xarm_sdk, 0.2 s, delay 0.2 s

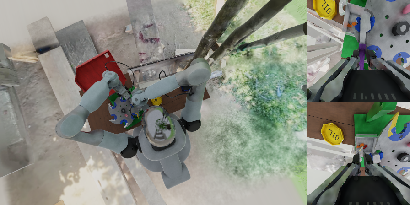R 265 44 562, 10 3 -99, -20 98 1, 11. L 357 129 550, -19 -9 -98, -40 92 -1, 18. Camera 51 23 1626, 17 -7 -98, -37 -93 0
right.set_servo_cartesian([264.9, 43.5, 561.5, 179.3, 6.0, -168.7])
right.set_gripper_position(100)
left.set_servo_cartesian([357.0, 129.1, 550.0, -179.4, -12.2, -156.8])
left.set_gripper_position(167)

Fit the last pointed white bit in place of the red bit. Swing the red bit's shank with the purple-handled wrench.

right.set_servo_cartesian([265.8, 60.4, 556.9, 179.9, 5.8, -167.8])
right.set_gripper_position(0)
left.set_servo_cartesian([355.9, 131.6, 549.3, -179.9, -12.3, -156.7])
left.set_gripper_position(0)
